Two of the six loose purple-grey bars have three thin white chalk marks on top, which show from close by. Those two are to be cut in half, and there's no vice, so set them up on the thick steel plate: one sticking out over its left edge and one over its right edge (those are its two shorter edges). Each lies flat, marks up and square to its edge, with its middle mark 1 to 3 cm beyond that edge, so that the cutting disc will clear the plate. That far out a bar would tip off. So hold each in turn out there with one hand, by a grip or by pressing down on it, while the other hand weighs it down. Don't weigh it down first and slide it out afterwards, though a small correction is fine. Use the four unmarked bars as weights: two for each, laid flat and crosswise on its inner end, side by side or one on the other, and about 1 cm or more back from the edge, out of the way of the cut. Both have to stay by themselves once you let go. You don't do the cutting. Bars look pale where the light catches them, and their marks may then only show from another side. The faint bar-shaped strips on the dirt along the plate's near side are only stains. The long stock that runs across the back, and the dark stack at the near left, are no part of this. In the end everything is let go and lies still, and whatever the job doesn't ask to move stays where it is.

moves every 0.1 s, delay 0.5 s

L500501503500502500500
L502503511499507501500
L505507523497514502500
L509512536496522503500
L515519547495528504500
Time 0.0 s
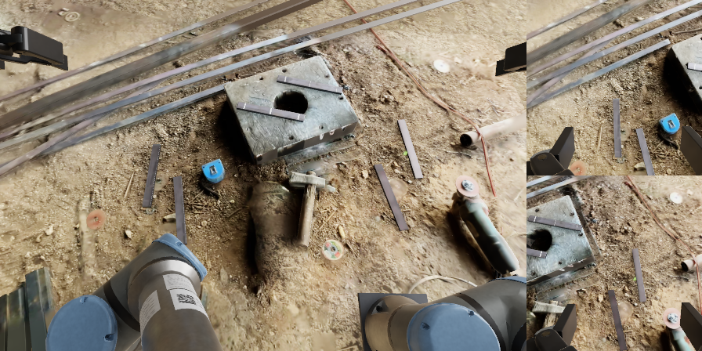C567 R594578327501587550600499498088 L414581331501587549600500499088

L523527558495534504500
L534537565495539505500
L546548570495542505500
L559558570495545505500
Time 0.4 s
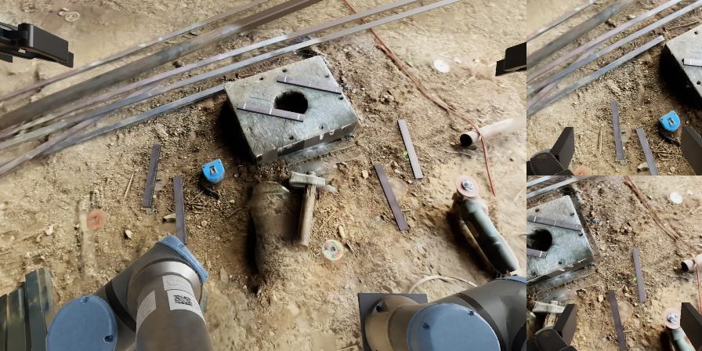C567 R594578327501587550600499498088 L415583336505588547599501487088

L571568566496545504500
L581577559496546504500
L588583549497544503500
L591585538497543503500
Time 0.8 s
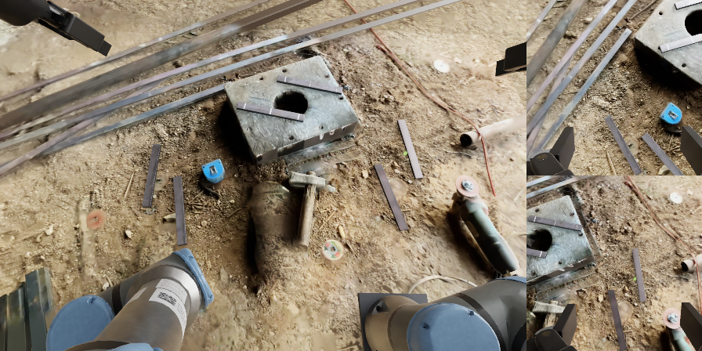C567 R594578327501587550600499498088 L424594357518592536584504446088

L588584525497539502500
L582578514498535502500
L569567505498528501500
L554552500499521500500
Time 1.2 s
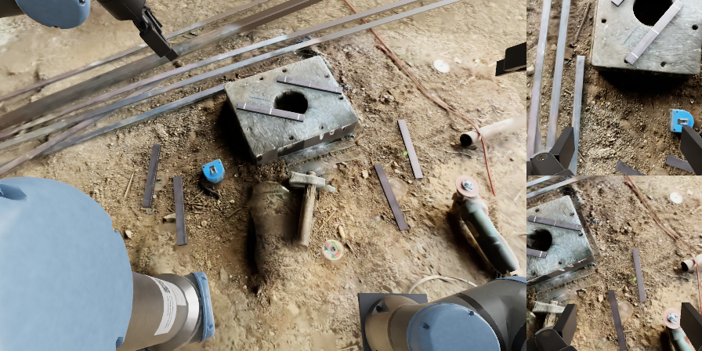C567 R594578327501587550600499498088 L451619380528594517541504409088

L533533499499513500500
L515515500500506500500
L503503501
hold
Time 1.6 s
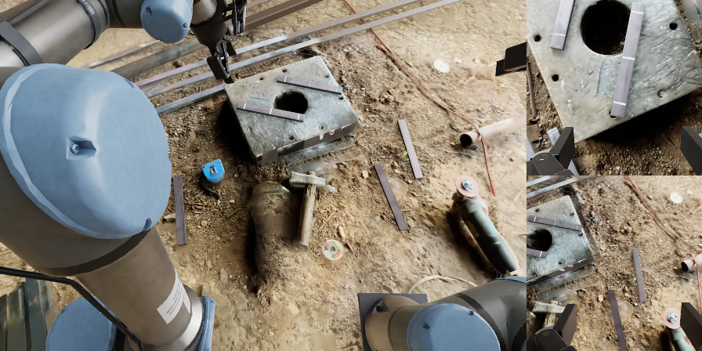C567 R594578327501587550600499498088 L485652389529596498489501401088

hold
hold
L505521499499500496500
L515559495497500489500
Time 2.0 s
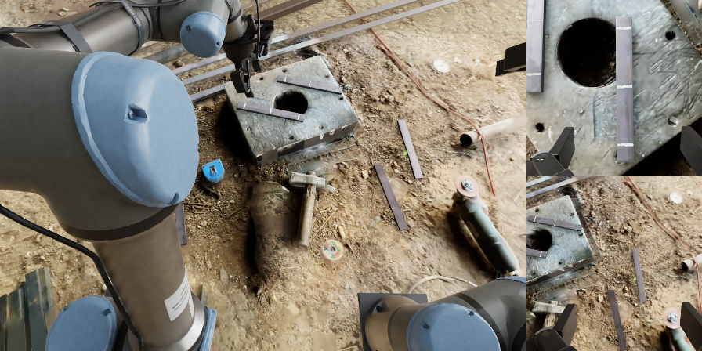C567 R594578327501587550600499498088 L493660388529596493478500403088

L519574490496500486500
L512548492498500491500
L503514497500500497500
hold
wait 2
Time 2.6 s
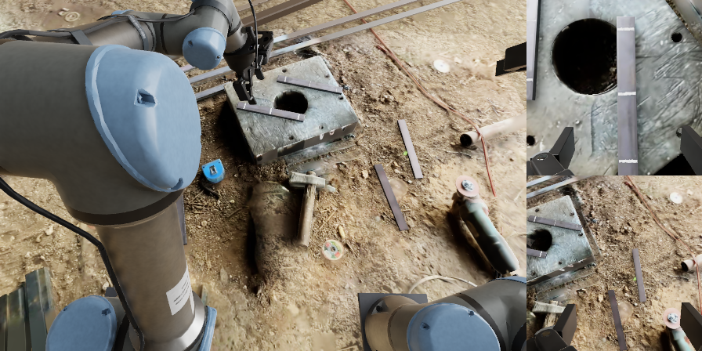C567 R594578327501587550600499498088 L496672387536593492478500403088

hold
L500502500500500500460
L500505500500500500460
L500507500500500500460
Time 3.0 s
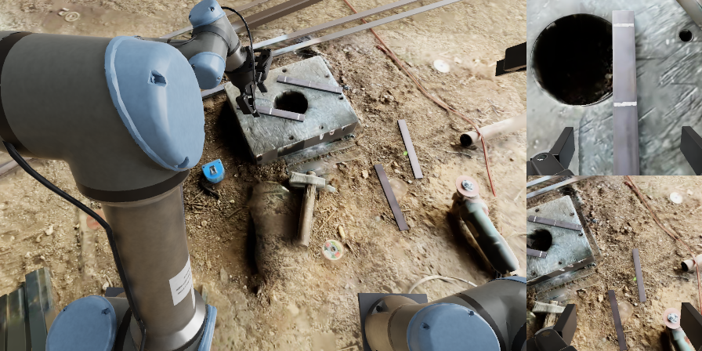C567 R594578327501587550600499498088 L498680386541591491478500403088

L500509499499500500467
L500508499499500500482
L500508500500500500491
L500506500
L500505500
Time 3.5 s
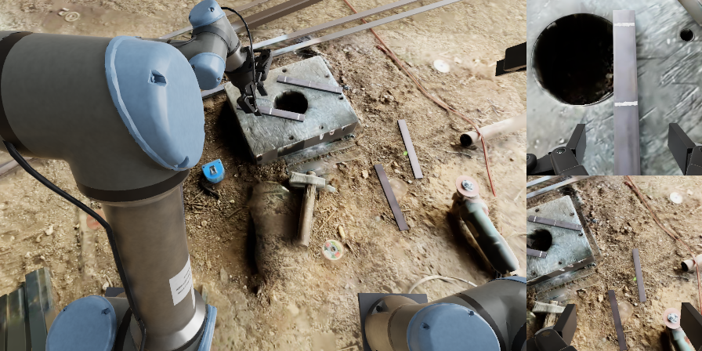C567 R594578327501587550600499498088 L498680386541591491478501403063

L500503499499500500462
L500502500499500500462
L500502500499500500463
L500502500500500500475
